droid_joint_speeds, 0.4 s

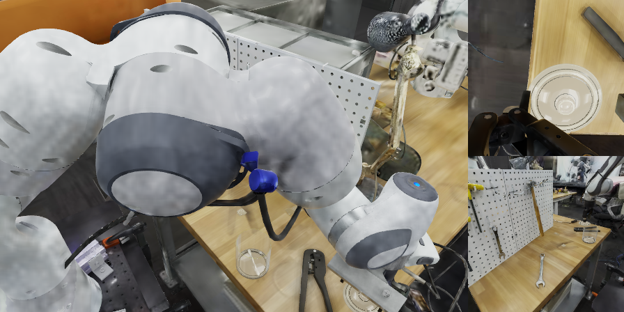R joints -47 47 19 -106 -27 148 -22, 555 -285 39, -1 0 -100, -18 98 1, 88. Camera 114 -449 756, 41 65 -64, 84 -54 0

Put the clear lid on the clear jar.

[-0.02, 0.01, 0.02, 0.01, -0.03, -0.01, 0.02, 0.00]
